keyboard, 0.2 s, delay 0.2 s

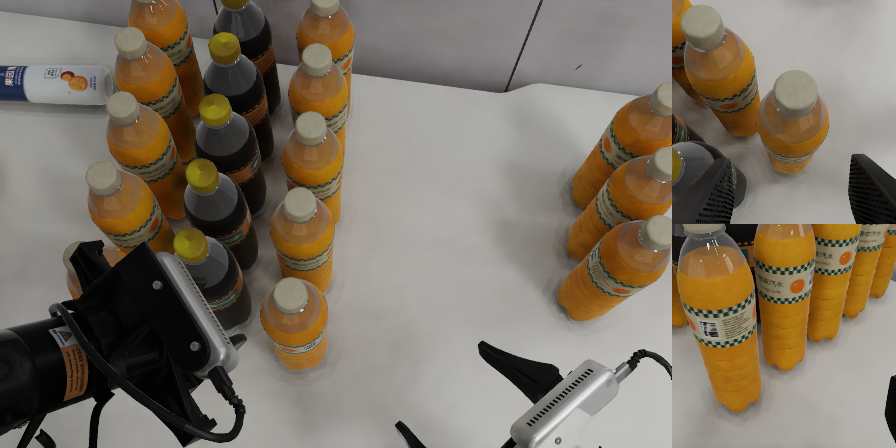R 99 645 89, -63 36 69, 74 0 67, 95. L -100 567 139, 55 74 39, 58 0 -82, 51. Camera 865, 0 93 36, 100 0 0

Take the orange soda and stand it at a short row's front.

esc
